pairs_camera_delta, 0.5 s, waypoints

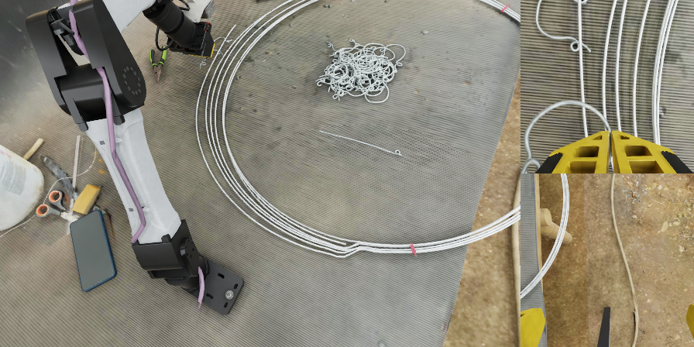R 464 47 152, 43 0 90, 84 35 -40, 94. L -133 -299 746, 36 11 93, 90 23 -38, 1. Camera 568, -24 -43 -87

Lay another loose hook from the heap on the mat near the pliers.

R: position x=+0 y=+0 z=+0 | L: position x=-8 y=+9 z=+63 rotation rx=-0.1 ry=-2.1 rz=-2.3 grip=-1
